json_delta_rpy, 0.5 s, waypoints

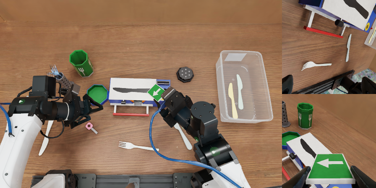R 276 -97 237, 73 57 -37, 67 -71 22, 46. L 239 142 176, 14 -68 -72, 29 -67 69, 79. Camera 53 -32 861, 35 1 -94, -1 -100 -1

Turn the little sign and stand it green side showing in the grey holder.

{"right": {"position": {"x": -42.9, "y": 13.2, "z": 1.4}, "rotation": {"roll": -2.1, "pitch": -17.3, "yaw": 19.8}, "grip": 0.43}, "left": {"position": {"x": 10.9, "y": -38.3, "z": 26.9}, "rotation": {"roll": -17.6, "pitch": 17.9, "yaw": -3.0}, "grip": 0.74}}
